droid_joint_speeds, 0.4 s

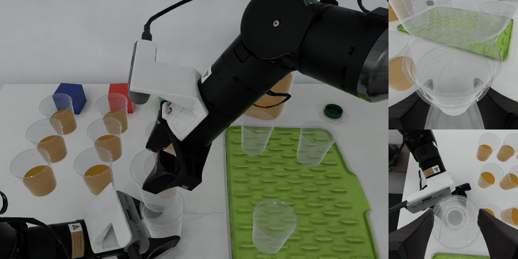R joints 39 107 -95 34 64 -65, 283 66 191, -3 58 -81, 100 4 0, 58. L joints -16 110 -25 53 -59 -12, 282 70 31, 41 -80 -44, -89 -45 -1, 52. Camera 27 19 511, 70 0 -71, 0 -100 0

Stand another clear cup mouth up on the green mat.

[-0.06, -0.09, -0.01, -0.05, 0.03, 0.12, 0.38, 0.00, 0.00, 0.00, 0.00, 0.00, 0.00, 0.43]
